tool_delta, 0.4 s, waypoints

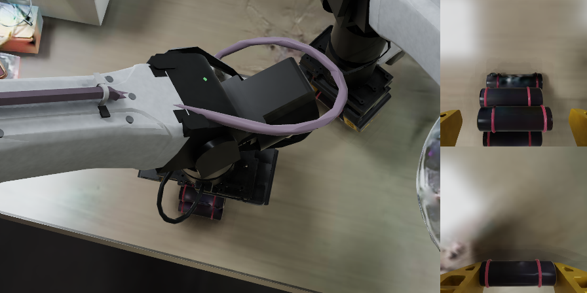R 174 687 365, 4 100 1, 72 -2 -70, 51. L 16 652 258, 5 97 25, 98 0 -20, 84. Camera 703, 4 92 40, 100 -4 0

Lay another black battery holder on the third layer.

R505493457500500499492 L516503462495500523501
